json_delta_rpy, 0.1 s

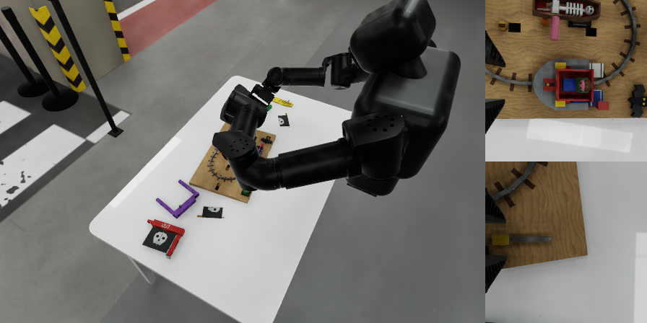R 581 -182 53, 42 5 -91, 4 -100 -4, 29. L 434 38 159, 3 -26 -96, -99 -17 2, 28. Camera 49 745 1082, 31 -55 -78, -87 -50 0

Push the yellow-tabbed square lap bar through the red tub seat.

{"right": {"position": {"x": -0.4, "y": 0.6, "z": 0.1}, "rotation": {"roll": 0.0, "pitch": 0.1, "yaw": 0.4}, "grip": 0.00}, "left": {"grip": 0.29}}
